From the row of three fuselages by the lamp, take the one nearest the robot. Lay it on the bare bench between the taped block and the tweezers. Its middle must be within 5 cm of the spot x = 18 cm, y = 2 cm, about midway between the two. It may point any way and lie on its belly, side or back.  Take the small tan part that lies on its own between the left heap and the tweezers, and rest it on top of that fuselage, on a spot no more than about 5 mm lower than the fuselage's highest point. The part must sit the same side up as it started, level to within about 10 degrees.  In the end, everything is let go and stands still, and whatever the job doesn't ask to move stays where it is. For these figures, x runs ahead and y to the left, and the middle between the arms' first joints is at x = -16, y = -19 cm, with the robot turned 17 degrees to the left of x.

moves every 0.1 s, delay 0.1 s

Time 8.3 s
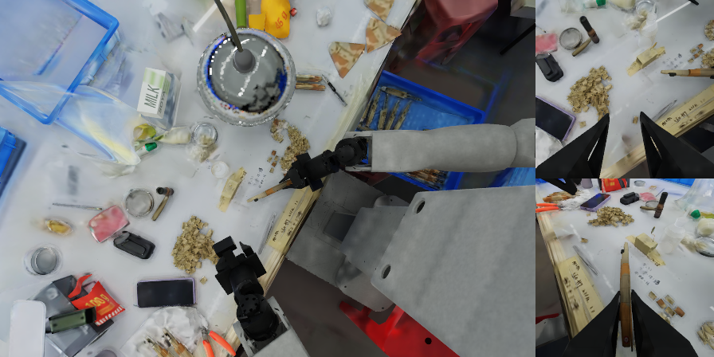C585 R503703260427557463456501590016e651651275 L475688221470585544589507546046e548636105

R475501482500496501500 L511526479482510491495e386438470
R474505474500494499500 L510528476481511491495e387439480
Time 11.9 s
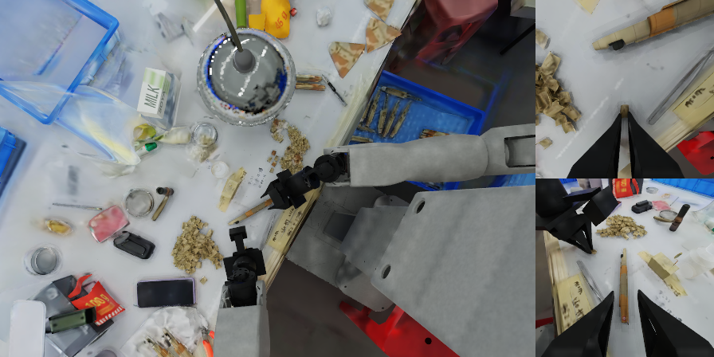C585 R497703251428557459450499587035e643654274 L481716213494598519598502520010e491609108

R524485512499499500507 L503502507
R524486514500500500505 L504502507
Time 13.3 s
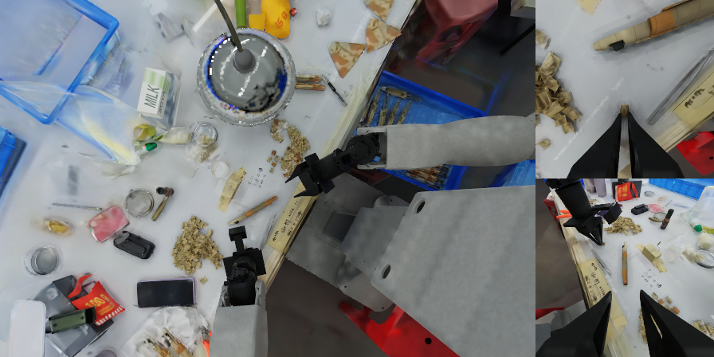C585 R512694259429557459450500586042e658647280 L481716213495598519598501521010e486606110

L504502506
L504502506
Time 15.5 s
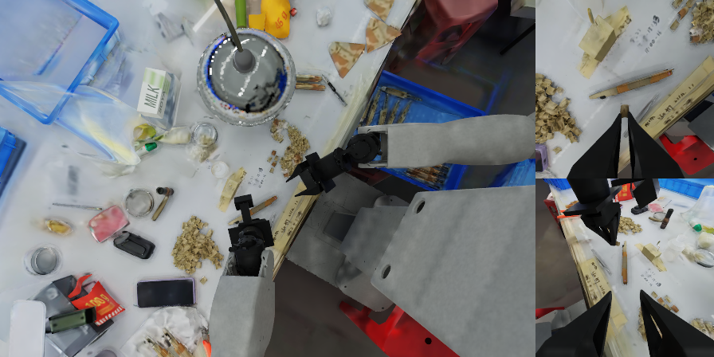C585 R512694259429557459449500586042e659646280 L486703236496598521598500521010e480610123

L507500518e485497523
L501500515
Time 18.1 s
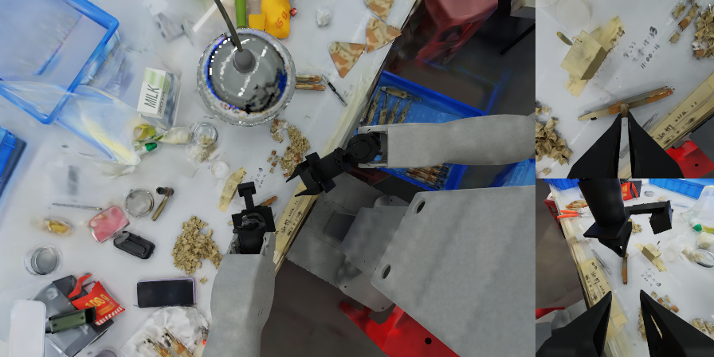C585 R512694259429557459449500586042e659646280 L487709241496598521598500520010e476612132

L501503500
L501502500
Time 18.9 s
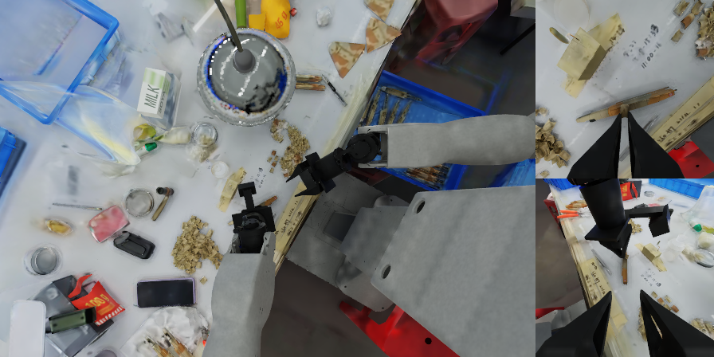C585 R512694259429557459449500586042e659646280 L487710241496598521598500520010e476612132

hold
L500500500500500500517
L500500500500500500517
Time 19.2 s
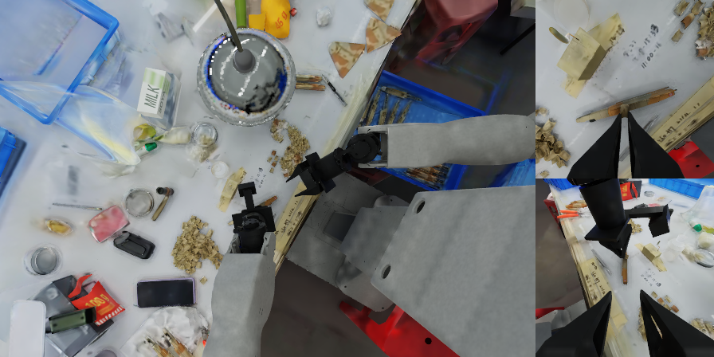C585 R512694259429557459449500586042e659646280 L487710241496598521598500520014e476612132

L500500500500500500512
hold
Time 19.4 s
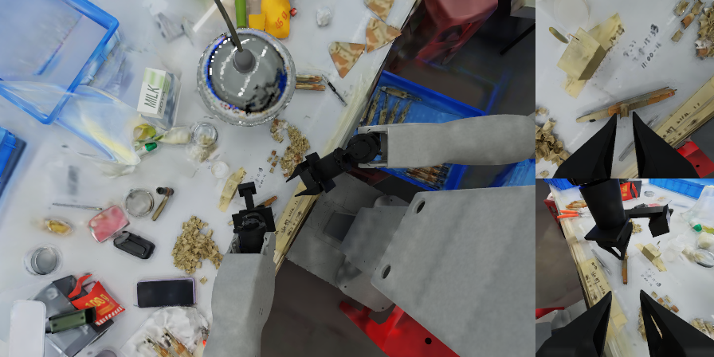C585 R512694259429557459449500586042e659646280 L487710241496598521598500520025e476612132

hold
hold
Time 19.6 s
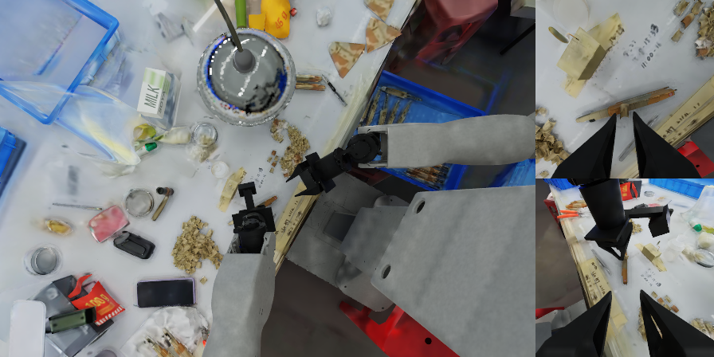C585 R512694259429557459449500586042e659646280 L487710242496598521598500520025e476612132

hold
L500492500
L500485500
L500471497500500500511
L499461493499499500511
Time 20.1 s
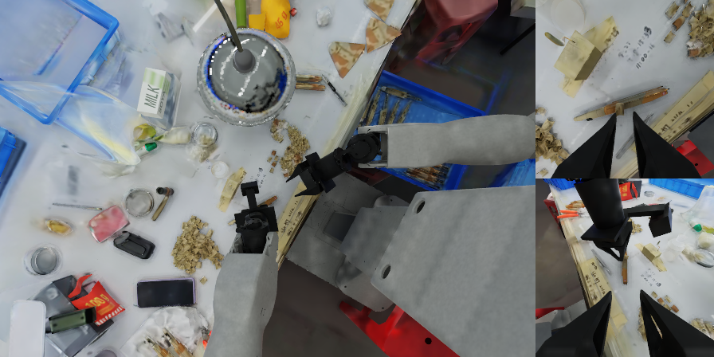C585 R512694259429557459449500586042e659646280 L491706242498598521598498519029e476611131

L493459488499499501521
L493463487500499501516
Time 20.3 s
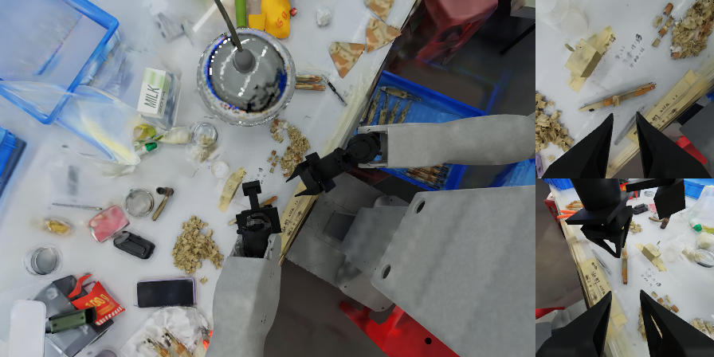C585 R512694259429557459449500586042e659646280 L490697241497598521598499520041e475609129

L495479489499499500509
L496493492
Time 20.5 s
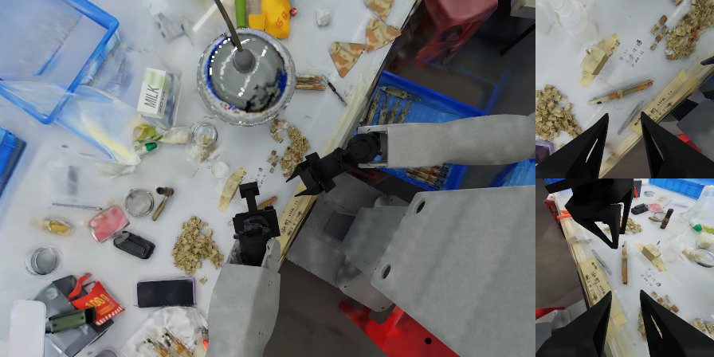C585 R512694259429557459449500586042e659646280 L490692240497598522598499520049e475607127

L496500495
L496500495
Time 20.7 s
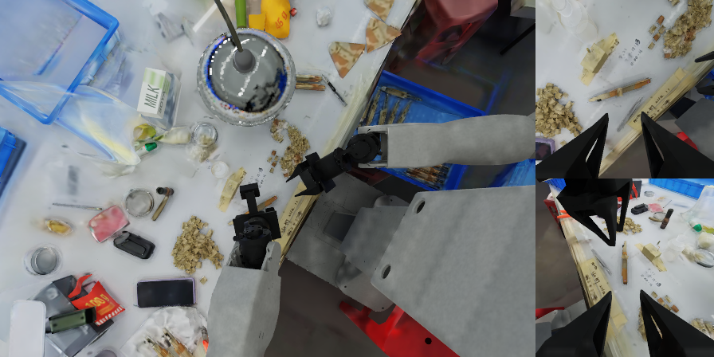C585 R512694259429557459449500586042e659646280 L490692240497598521598499520049e475606126

L495499496
L495499496
L496500496
L497500497
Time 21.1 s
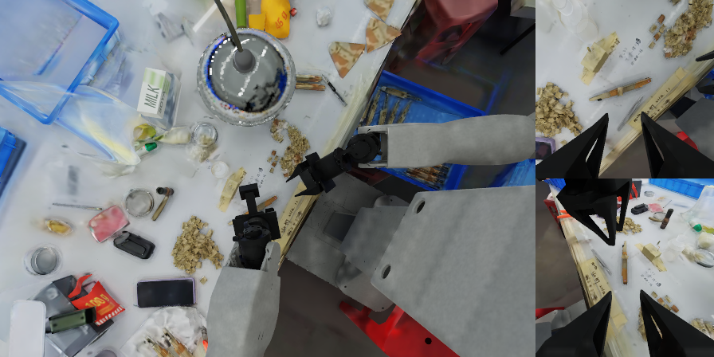C585 R512694259429557459449500586042e659646280 L490692239497598521598499520049e475606126

L498500498
hold
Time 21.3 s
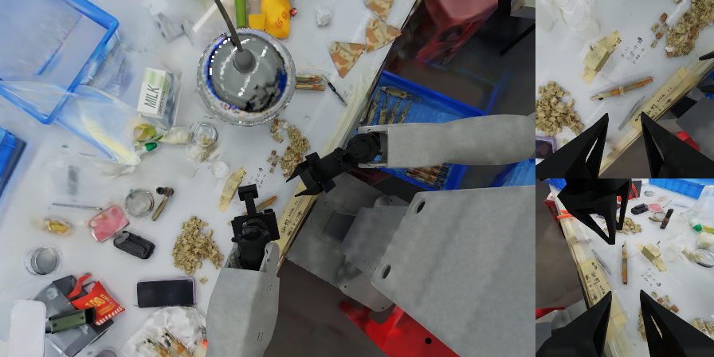C585 R512694259429557459449500586042e659646280 L489692239497598521598499520049e475606126

hold
hold
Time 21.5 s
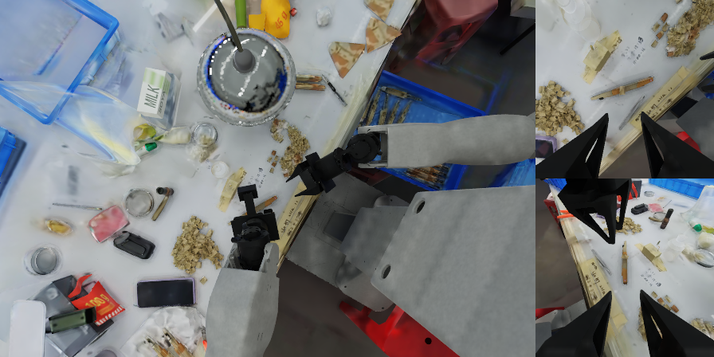C585 R512694259429557459449500586042e659646280 L489692239497598521598499520049e475606126

hold
hold
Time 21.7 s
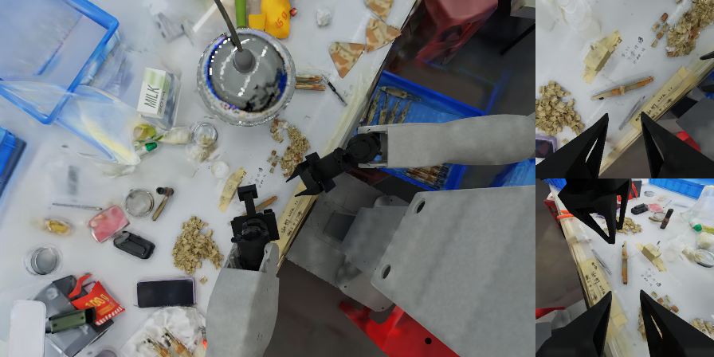C585 R512694259429557459449500586042e659646280 L489692239497598521598499520049e475606126

hold
hold
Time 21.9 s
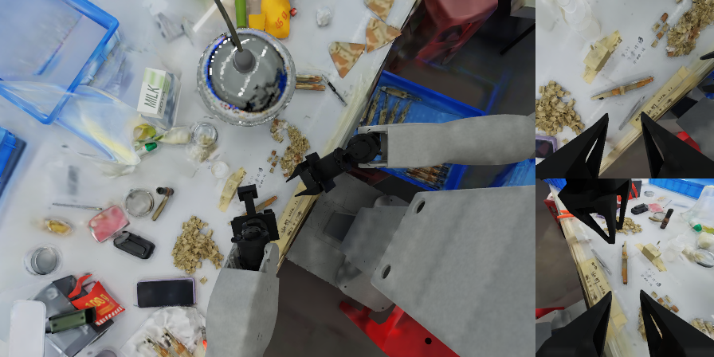C585 R512694259429557459449500586042e659646280 L489692239497598521598499520049e475606126

hold
hold
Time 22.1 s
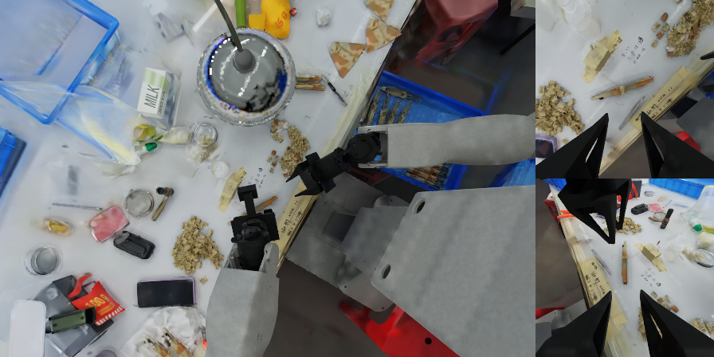C585 R512694259429557459449500586042e659646280 L489692239497598521598499520049e475606126

hold
hold
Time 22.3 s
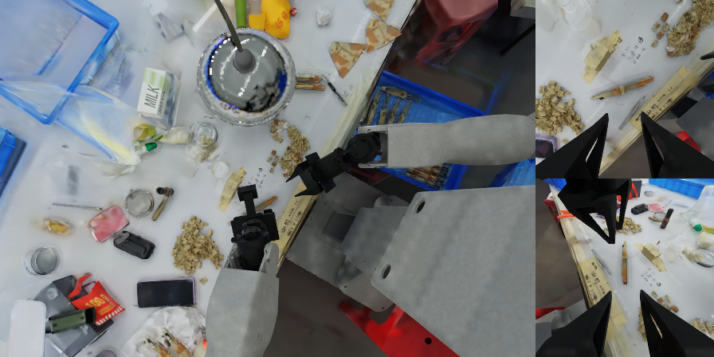C585 R512694259429557459449500586042e659646280 L489692239497598521598499520049e475606126

hold
hold
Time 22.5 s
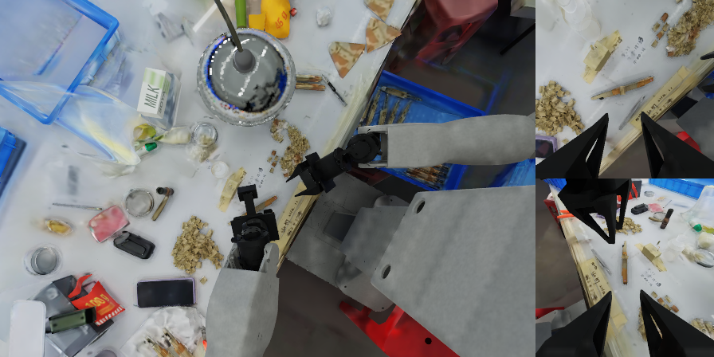C585 R512694259429557459449500586042e659646280 L489692239497598521598499520049e475606126

done
